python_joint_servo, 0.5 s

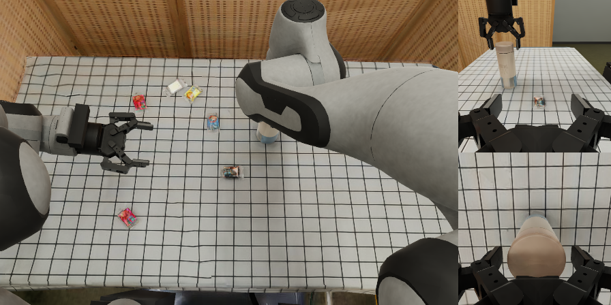R joints 8 16 10 -119 -4 135 61, 558 -79 158, 0 0 -100, -100 -7 0, 85. L joints -10 20 38 -136 -69 84 113, 422 220 178, 8 -96 -26, -100 -8 0, 85. Camera 157 5 861, 36 3 -93, 9 -100 0
right.servo_j([0.134, 0.281, 0.170, -2.079, -0.068, 2.353, 1.058])
right.gripper.move(0.085)
left.servo_j([-0.179, 0.346, 0.666, -2.380, -1.213, 1.461, 1.979])
left.gripper.move(0.085)

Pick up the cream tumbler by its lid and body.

right.servo_j([0.137, 0.315, 0.164, -2.091, -0.080, 2.402, 1.066])
